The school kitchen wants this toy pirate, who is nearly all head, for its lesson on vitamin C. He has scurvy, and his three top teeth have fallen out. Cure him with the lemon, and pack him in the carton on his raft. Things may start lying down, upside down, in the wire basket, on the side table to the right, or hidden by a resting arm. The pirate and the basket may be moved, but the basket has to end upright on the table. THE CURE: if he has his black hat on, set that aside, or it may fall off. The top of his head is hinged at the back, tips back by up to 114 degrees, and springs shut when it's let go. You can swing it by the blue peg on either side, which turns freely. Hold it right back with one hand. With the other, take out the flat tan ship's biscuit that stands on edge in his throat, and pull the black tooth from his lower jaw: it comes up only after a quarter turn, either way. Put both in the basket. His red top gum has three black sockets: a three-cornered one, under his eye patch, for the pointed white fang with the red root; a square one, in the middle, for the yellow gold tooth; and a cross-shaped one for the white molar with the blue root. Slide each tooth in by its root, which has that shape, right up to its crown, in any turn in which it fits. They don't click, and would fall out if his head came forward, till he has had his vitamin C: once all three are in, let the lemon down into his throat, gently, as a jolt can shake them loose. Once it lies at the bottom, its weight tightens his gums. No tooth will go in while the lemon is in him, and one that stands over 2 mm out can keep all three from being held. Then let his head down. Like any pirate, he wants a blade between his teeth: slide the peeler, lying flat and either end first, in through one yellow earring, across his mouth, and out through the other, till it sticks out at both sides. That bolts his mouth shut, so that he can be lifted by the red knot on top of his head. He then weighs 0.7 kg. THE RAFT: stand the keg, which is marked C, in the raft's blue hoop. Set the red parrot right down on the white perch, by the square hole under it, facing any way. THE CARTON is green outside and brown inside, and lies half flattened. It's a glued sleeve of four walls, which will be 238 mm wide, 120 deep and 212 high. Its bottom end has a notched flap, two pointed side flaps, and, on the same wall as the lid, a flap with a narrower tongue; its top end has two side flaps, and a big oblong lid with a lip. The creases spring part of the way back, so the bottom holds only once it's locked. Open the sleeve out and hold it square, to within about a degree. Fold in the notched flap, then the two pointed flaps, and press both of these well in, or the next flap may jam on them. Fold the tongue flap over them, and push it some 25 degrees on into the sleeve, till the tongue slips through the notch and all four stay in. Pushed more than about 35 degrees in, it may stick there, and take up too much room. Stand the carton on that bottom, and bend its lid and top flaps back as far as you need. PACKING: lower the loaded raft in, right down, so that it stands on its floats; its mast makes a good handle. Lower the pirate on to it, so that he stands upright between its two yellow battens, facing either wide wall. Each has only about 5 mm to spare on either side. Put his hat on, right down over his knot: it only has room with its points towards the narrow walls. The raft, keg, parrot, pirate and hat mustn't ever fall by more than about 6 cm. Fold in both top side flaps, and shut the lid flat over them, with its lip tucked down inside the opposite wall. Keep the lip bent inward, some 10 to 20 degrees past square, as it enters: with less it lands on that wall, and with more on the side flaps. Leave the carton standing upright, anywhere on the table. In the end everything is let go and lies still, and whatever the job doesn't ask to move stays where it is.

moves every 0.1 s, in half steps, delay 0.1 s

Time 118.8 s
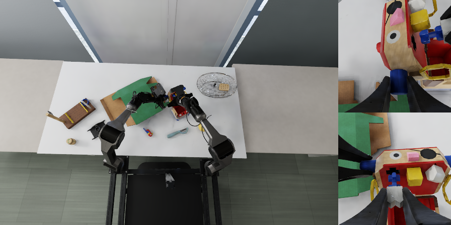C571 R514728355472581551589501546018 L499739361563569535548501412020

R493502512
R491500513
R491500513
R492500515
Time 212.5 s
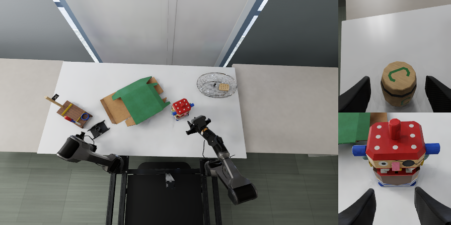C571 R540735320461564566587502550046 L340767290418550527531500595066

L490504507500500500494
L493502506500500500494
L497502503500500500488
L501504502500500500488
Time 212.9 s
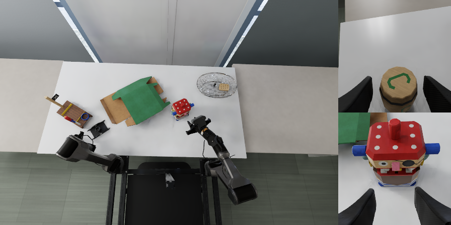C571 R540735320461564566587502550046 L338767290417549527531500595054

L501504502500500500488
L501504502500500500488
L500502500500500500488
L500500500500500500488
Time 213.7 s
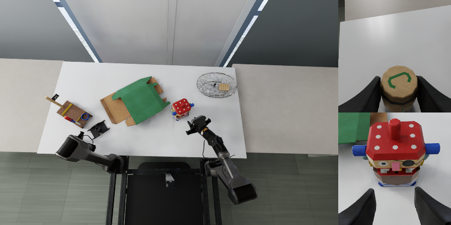C571 R540735320461564566587502550046 L338767290417550527531500595042

L500500500500500500504
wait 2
L509474502
L517446501
L543430512500504500500
L567432522499506498500
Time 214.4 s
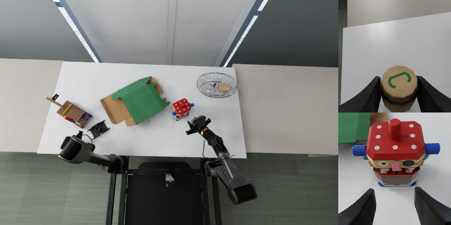C571 R540735320461564566587502550046 L340759291417548527531499595042

L582454532499510496500
L584472536496510495500
L582484538496510495500
L557492525497506497500
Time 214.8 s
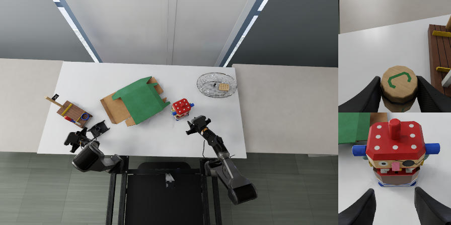C571 R540735320461564566587502550046 L353751298419548532536499593042

L552494528
L556494542499504498500
L564488554
L540486538
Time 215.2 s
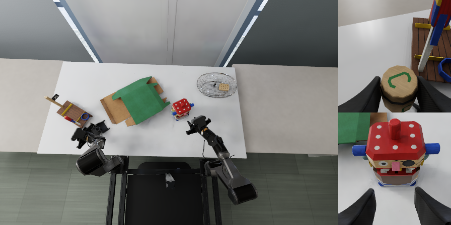C571 R540735320461564566587502550046 L362751305421551534539499592042

L528486546501496502500
L524490562
L530494579498496501500
L520498554
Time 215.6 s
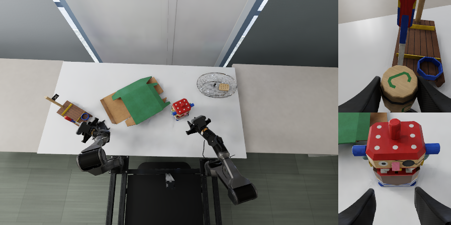C571 R540735320461564566587502550046 L367749314420550533537498593042

L508502550498494501500
L500506550499492502500
L498506557499492502500
L499504546499494502500
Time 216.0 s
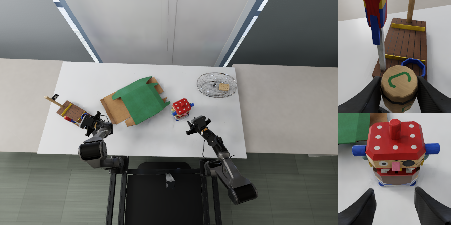C571 R540735320461564566587502550046 L368750323419550529533498594042

L491506534
L486506525496496501500
L485506521
L484506517499496502500
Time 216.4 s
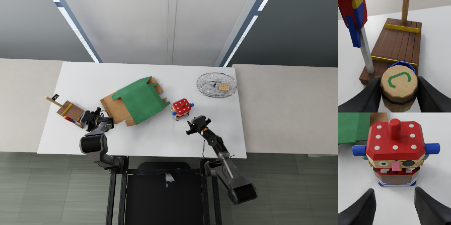C571 R540735320461564566587502550046 L367751328418551527531498595042

L485506513
L485506513499496502500
L483502513
L485502513501496502500
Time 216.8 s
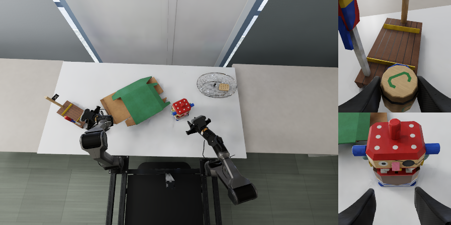C571 R540735320461564566587502550046 L365753330418551526529499596042

L490500507
L493500504
L494498502
L496498499
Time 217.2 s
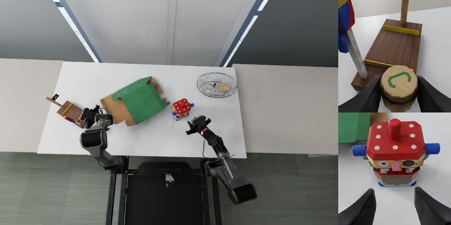C571 R540735320461564566587502550046 L364753331417550525528498596042

hold
hold
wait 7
L485504506
L470506511
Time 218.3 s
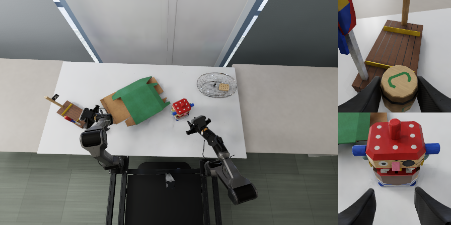C571 R540735320461564566587502550046 L363753331417550524527499596042

L459508516
L460510520
L476510518
L484514517
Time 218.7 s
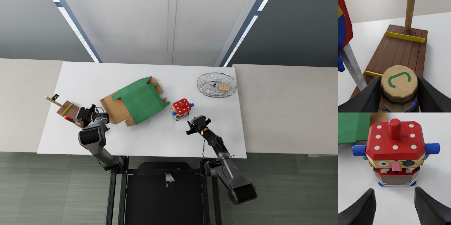C571 R540735320461564566587502550046 L356754332416549523526499597042

L487518514
L491516513
L497518509
L502518508
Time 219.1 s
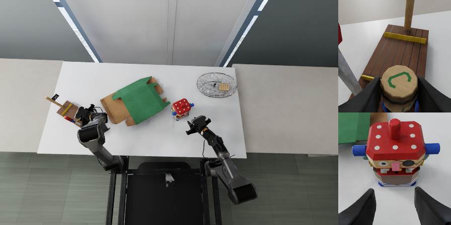C571 R540735320461564566587502550046 L354757334416549523527500596042

L504520507
L504520505
L503524503
L503522503
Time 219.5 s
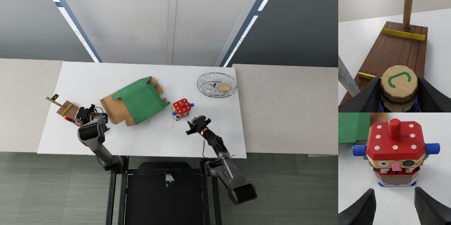C571 R540735320461564566587502550046 L354759334416550524527500596042

L502516501
L502508501
L504506499
L504508499499502498515
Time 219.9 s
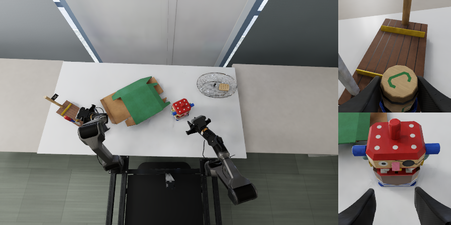C571 R540735320461564566587502550046 L354760335416549524527499596044

L504508499499502498516
L504506499499502498510
L504506499
L504506499
